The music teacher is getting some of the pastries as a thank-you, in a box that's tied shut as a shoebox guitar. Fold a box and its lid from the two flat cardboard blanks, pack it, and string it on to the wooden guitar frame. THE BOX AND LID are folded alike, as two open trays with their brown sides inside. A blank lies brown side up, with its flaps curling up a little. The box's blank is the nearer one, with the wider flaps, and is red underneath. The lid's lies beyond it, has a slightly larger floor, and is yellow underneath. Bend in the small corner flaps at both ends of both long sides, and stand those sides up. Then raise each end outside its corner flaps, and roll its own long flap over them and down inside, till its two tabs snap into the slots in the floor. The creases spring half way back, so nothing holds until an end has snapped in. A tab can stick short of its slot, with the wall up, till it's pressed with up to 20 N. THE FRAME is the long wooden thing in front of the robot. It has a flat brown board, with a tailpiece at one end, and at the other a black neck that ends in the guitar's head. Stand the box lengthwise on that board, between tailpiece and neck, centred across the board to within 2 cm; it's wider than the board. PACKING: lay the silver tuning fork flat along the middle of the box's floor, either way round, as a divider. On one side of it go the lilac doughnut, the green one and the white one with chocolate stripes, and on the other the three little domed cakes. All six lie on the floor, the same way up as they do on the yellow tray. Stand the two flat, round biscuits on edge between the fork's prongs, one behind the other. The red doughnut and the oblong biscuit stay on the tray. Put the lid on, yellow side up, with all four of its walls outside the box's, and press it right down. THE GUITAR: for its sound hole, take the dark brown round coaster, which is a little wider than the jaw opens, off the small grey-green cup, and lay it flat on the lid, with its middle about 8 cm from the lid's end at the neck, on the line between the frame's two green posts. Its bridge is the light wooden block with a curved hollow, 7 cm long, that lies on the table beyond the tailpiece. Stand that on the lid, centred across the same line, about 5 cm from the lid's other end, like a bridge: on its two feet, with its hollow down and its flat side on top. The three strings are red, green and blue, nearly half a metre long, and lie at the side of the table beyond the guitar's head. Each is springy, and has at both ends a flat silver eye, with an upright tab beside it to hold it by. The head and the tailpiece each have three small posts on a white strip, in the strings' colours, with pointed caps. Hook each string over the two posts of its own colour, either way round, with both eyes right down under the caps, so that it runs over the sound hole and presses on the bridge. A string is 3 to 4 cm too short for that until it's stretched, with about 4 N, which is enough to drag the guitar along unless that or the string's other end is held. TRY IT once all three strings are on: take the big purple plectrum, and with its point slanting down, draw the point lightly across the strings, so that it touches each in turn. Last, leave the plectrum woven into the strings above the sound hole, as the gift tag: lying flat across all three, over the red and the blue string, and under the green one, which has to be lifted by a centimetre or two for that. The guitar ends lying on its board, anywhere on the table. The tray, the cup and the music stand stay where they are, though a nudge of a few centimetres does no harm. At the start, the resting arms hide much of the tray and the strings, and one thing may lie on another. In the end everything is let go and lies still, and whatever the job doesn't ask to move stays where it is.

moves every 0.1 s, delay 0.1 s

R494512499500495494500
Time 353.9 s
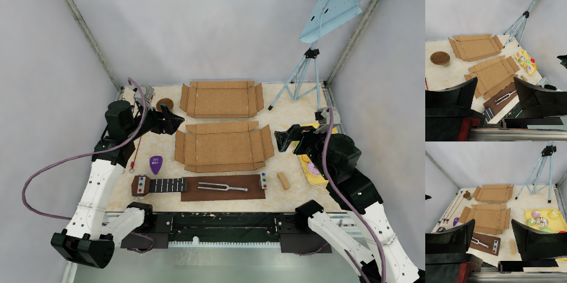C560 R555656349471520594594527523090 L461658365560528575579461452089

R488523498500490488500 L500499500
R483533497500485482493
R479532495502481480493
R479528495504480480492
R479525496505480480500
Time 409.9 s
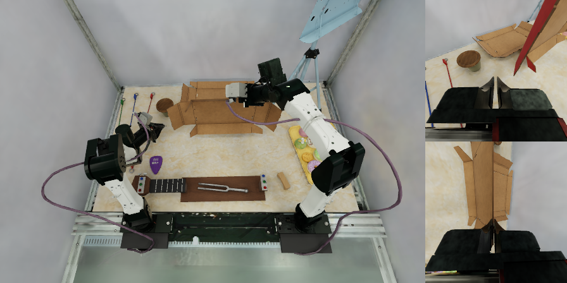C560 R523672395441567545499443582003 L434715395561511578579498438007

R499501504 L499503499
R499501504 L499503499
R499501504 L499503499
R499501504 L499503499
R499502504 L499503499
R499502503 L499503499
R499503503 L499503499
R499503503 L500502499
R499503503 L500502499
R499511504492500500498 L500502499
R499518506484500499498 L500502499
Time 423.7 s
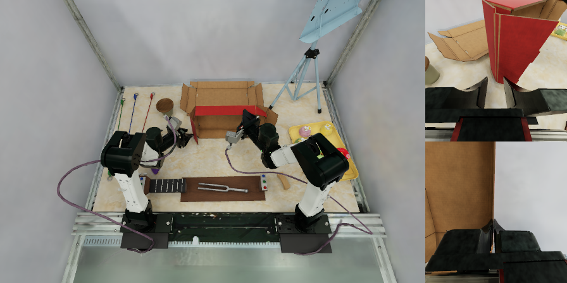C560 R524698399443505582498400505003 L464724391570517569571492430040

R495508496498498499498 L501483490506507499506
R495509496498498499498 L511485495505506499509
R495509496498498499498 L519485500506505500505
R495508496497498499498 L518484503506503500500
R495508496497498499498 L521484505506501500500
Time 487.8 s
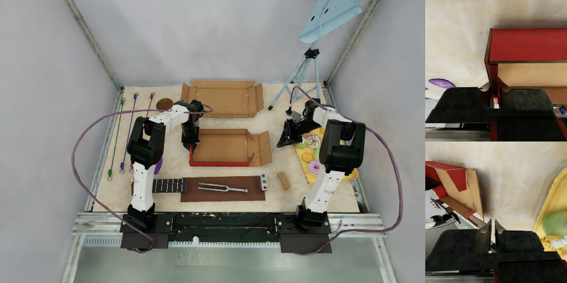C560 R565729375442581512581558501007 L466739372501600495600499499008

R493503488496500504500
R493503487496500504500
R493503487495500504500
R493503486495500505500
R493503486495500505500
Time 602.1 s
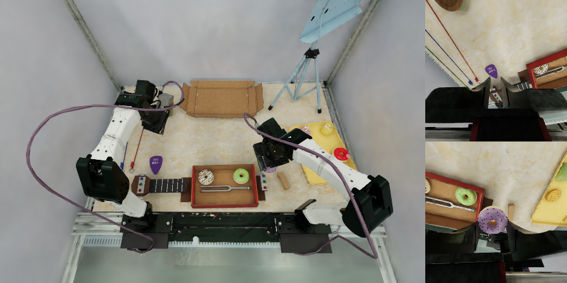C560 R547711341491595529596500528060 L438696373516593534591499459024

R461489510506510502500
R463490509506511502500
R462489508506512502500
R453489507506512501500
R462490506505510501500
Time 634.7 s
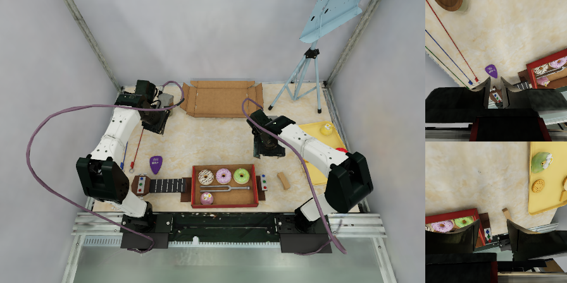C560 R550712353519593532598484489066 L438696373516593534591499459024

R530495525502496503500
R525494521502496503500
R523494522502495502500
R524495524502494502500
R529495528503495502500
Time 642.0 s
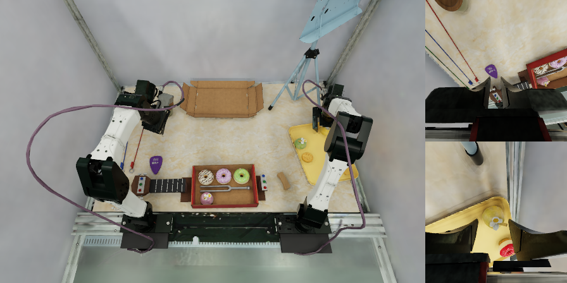C560 R628736400532590529594471484074 L438696373516593534591499459024

R501502504
R500502503
R500502502
R500502502
R500502502
R500502502
R499502502
R500502502
R499502501
R499502501
R499502501
R499502501500500501484
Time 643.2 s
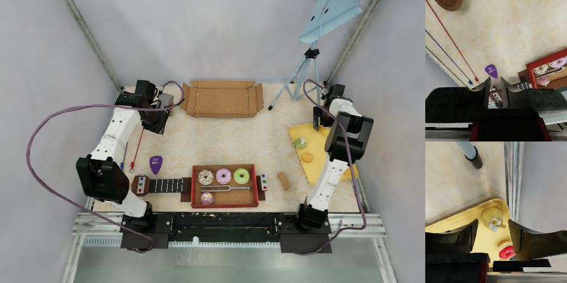C560 R628736400532590530595472484074 L438696373516593534591499459024

R499502501500500501484
R499502501500500501488
hold
hold
hold
R500500501501500500482
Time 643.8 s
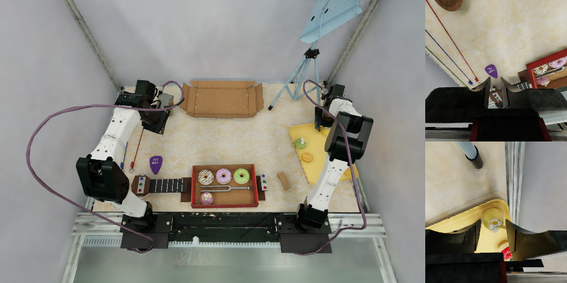C560 R628736400531590530595472484059 L438696373516593534591499459024

R500500501501500500482
R500500500500500500487
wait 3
R500475500501500500506
R500451500
R499428499
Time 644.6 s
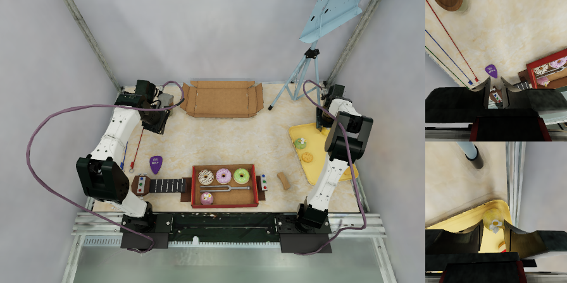C560 R628736400531590529595473485045 L438696373516593534591499459024

R499408500
R499421499503500499500
R482430483503499499500
R466442469501498500500
R456457461
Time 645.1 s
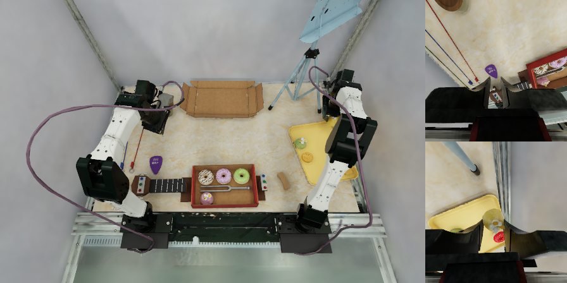C560 R628717400531590530595473485045 L438696373516593534591499459024

R452467462501498500500
R453478467502498499500
R467484475
R472486478503501498500
R472484478504501497500
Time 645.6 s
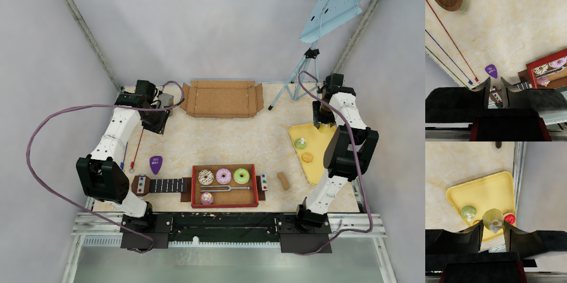C560 R612711388527592529596475491045 L438696373516593534591499459024

R466484473504501497500
R471481480506501497500
R472481481506501497500
R472484479505502497500
R467487473504501497500
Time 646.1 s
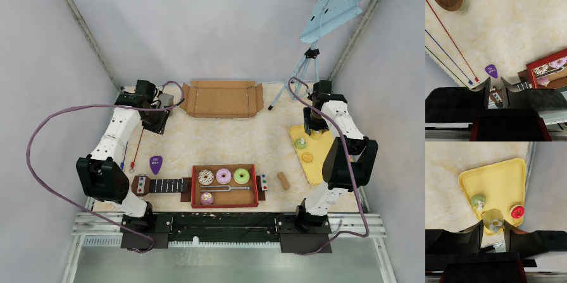C560 R600710379526592529596475493045 L438696373516593534591499459024

R473487479504501497500
R473486477504502498500
R474487475504503497500
R468490468503502497500
R474490472502501498500
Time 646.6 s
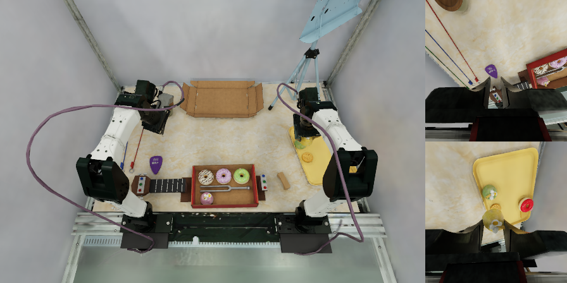C560 R588710371526591531597474495045 L438696373516593534591499459024

R475489473503502498500
R476490472502503498500
R470493467502502497500
R476492472502502497500
R478492472502503497500
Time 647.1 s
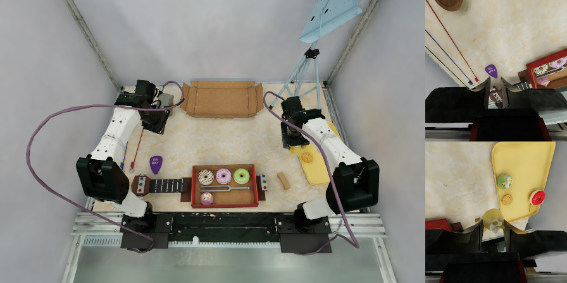C560 R575709362524591533597475498045 L438696373516593534591499459024

R478492471502504497500
R472493466502503497500
R479493471502503497500
R481492471502504497500
R482493471502505497500
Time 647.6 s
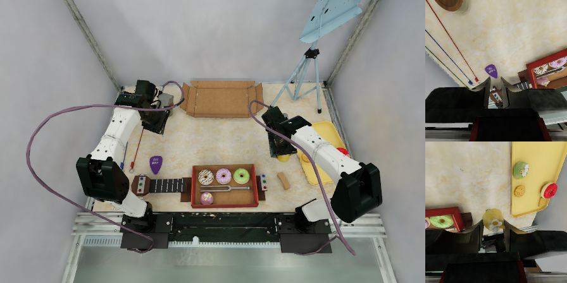C560 R562709353523591533597475501045 L438696373516593534591499459024

R475493467502503497500
R482493472502503497500
R483493473503504497500
R483492473503505496500
R476492470503503496500
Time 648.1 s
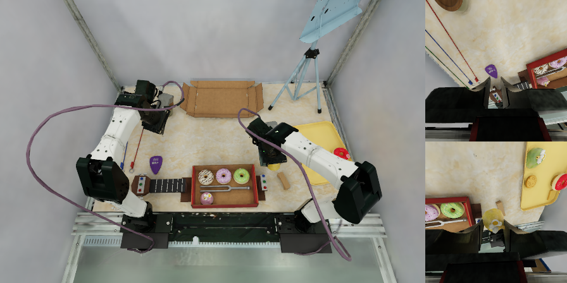C560 R551709343523592533597476502045 L438696373516593534591499459024

R482492477503503497500
R481490480504504497500
R479488480505504498500
R471488476505502498500
R479489481504502498500
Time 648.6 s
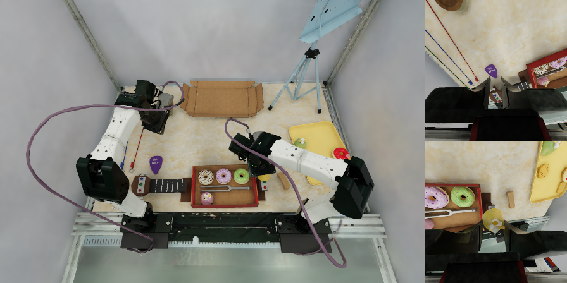C560 R540710333523592533597474504045 L438696373516593534591499459024

R480489481504503498500
R480488480504504498500
R472488475504502498500
R479489480504502498500
R483497482504502498500
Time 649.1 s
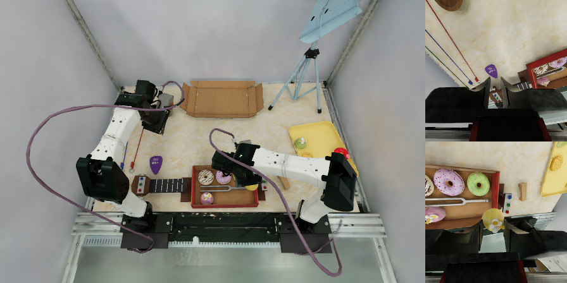C560 R527710324523591534596474506045 L438696373516593534591499459024

R488503484503503498500
R486506484503502498500
R488504488503501499500
R491504493503501501500
R494503498503501502500
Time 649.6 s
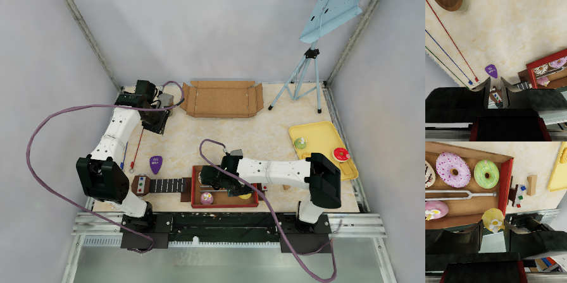C560 R522715318526590534596471505044 L438696373516593534591499459024

R497505499503501502500
R501507498
R504508497
R504507497
R504507497
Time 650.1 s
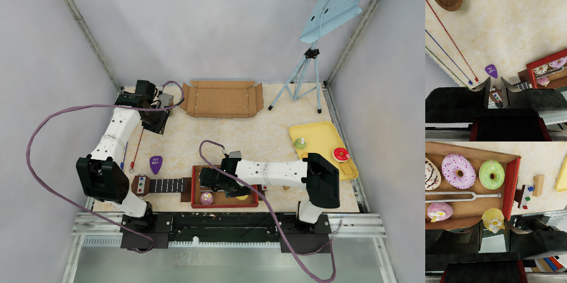C560 R519718318523591535597474503044 L438696373516593534591499459024

R504507497
R505505497
R504502497
R505499497
R505498497
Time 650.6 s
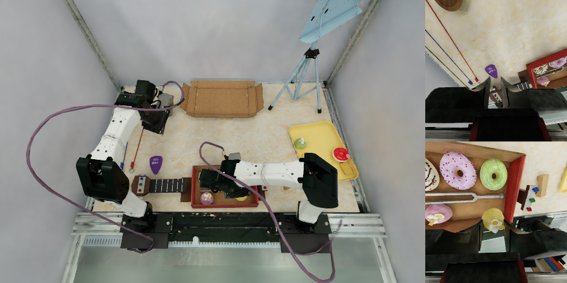C560 R519721318522591535597475503044 L438696373516593534591499459024

R506497497501500497500
R507497497501500497500
R507497497501500497500
R507496497501499497500
R507496497501499497500
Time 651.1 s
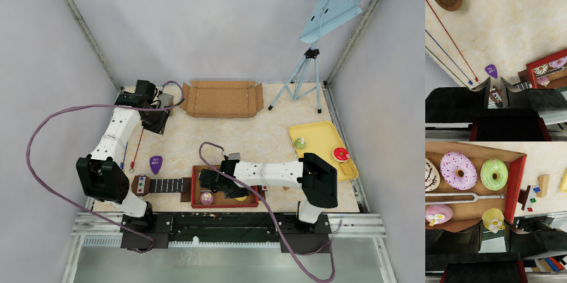C560 R519721318522591535597475503044 L438696373516593534591499459024

R507496497501500497500
R507496497501500497500
R507496497501499497500
R507496497501499497500
R507496497501499497500
R509496496502499497500
R512496494502499497500
R513496494502500497500
R512495496502500497500
R509492499
R506492501
R503492502
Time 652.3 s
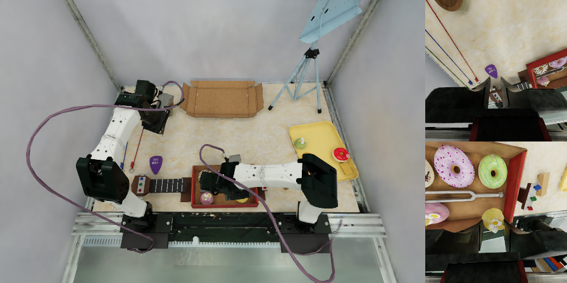C560 R520722316524591535596473504044 L438696373516593534591499459024

R502492502
R502492502
R502492502
R502492502
R502492502
R502493502
R502494502
R502496502
R501497502
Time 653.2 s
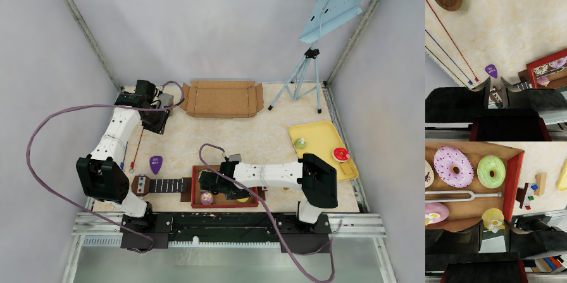C560 R520721316525590535596472503044 L438696373516593534591499459024

R500497502
R499497502
R499497502
R499497502
R500498502
R500498502
R500498502
R500498501
R499498501
hold
R500498501
R500499501
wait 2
R500506502501501501500
R499513503
R499520503
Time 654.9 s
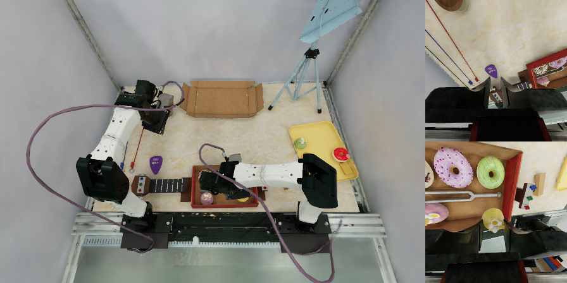C560 R520720317525590536596472503044 L438696373516593534591499459024

R501527502
R503524502
R502522502
R500520503
R501520503
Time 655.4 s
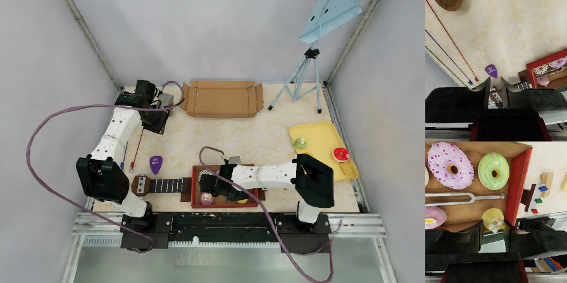C560 R520726317525590536596472503044 L438696373516593534591499459024

R503517502
R503515502
R503514503
R504516502
R504517502
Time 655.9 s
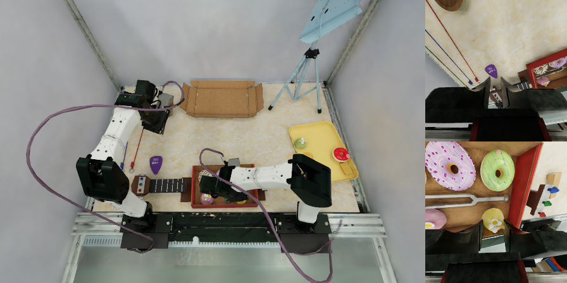C560 R519730317524590536596473503044 L438696373516593534591499459024

R505517502
R504513503
R505510502
R505508502
R506507502
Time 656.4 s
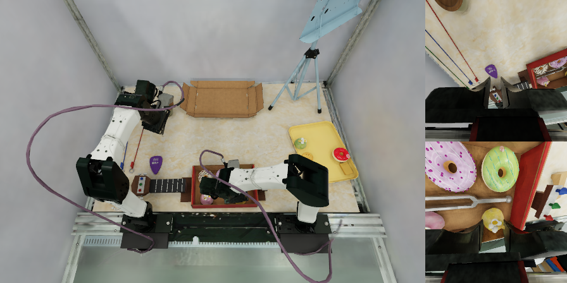C560 R519733317524590536596473503044 L438696373516593534591499459024

R506507502
R506507502
R506507502
R506507502
R506507502
R507507502
R506506502
R504503502
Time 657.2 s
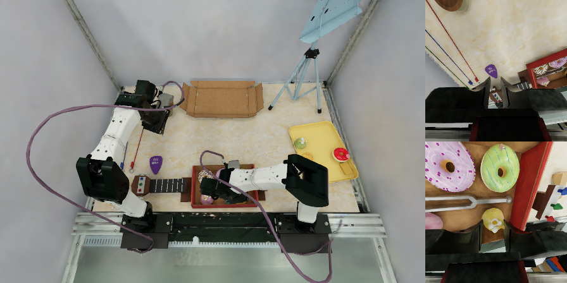C560 R519734317524590536596473503044 L438696373516593534591499459024

R501501502
R502501502
R502501501
R502501501
R502501501
R502501502
R502501502
R502501501
R502501501
R502501501
R502501501500501500519
R502501501500501500519
R502501501500500500514
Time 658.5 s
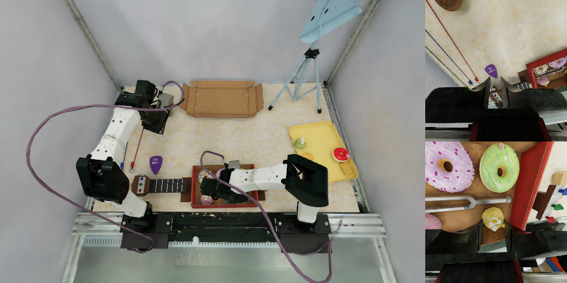C560 R520734317524590536596473503054 L438696373516593534591499459024

hold
hold
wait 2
R496485501
R492471500
R492452500
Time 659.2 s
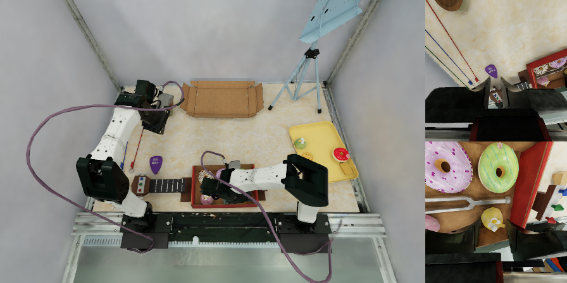C560 R520734317525590536596472502062 L438696373516593534591499459024

R494437501
R510430505500503500500
R525427508500505500500
R537446516500509500500
R544465522501513500500
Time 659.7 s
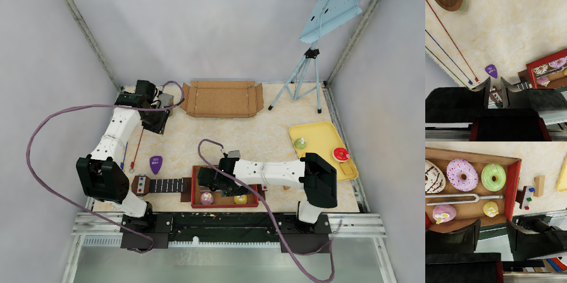C560 R519715320523590536597475500062 L438696373516593534591499459024

R544481525501514500500
R532491516500509499500
R531496516500508499500
R530497518501508501500
R535497523501510502500
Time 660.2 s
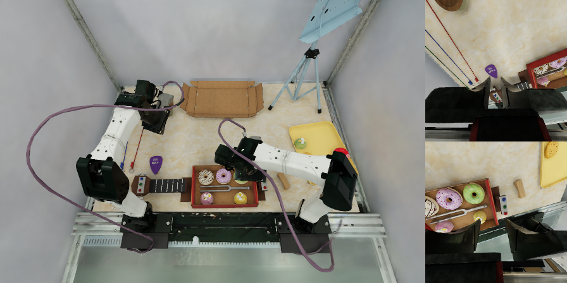C560 R533709329529590533595476481062 L438696373516593534591499459024

R526495521502508503500
R523495523503507504500
R523497524503507504500
R529499527503510504500
R524497523503508504500
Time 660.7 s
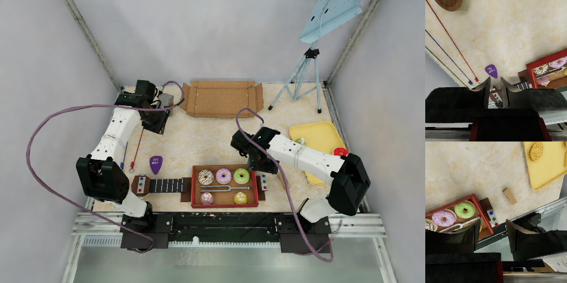C560 R545709338533590529591478465062 L438696373516593534591499459024

R522497522503507504500
R522497524503507504500
R527498528504509505500
R522498523503507505500
R520498523503507505500
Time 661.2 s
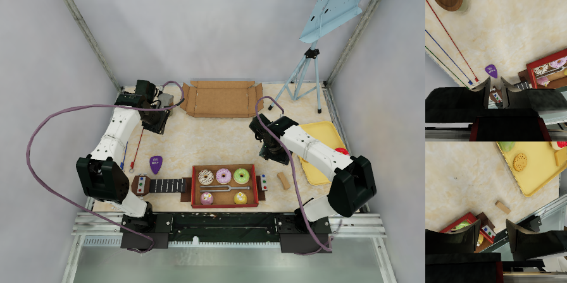C560 R558710348536590525583481448062 L438696373516593534591499459024

R519497525503507506500
R524497530504509506500
R517497526503507506500
R514497529504507507500
R513495534505507508500
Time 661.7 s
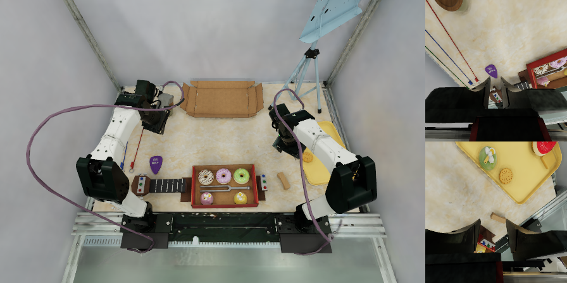C560 R571710354539590520574482435062 L438696373516593534591499459024

R519494540506509508500
R515493535506508507500
R514494534506507507505
R515494535506507508505
R521494540507510508500
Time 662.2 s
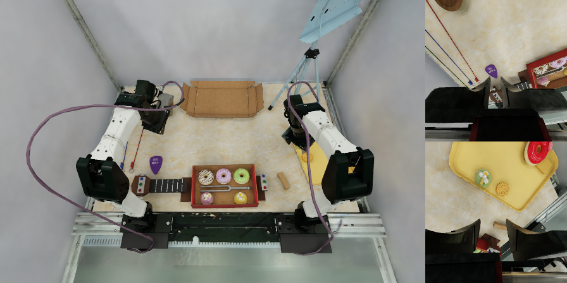C560 R581711363539591516565485425064 L438696373516593534591499459024

R517494535506508507500
R516498535507509507500
R515501534507509507500
R516503536507511507500
R512501530507509506500
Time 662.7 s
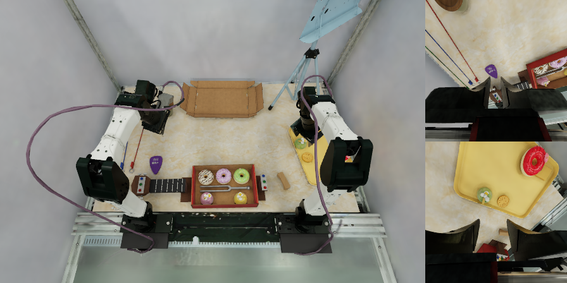C560 R591713372538592512553489416066 L438696373516593534591499459024

R504505525508508506500
R496507520508507506500
R494510519508508506500
R495514517507508506500
R495514514506507506500
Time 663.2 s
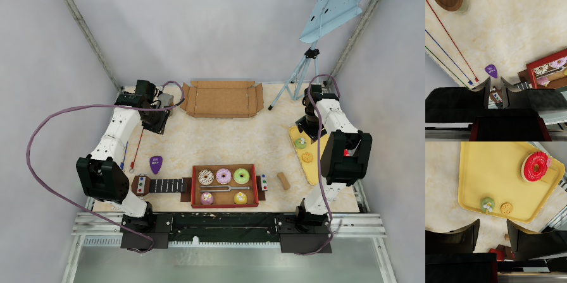C560 R596716377537592511544493411066 L438696373516593534591499459024

R495513511505506506500
R495511510505505505500
R495511510504505505500
R495512510504505505500
R495510509504504505500
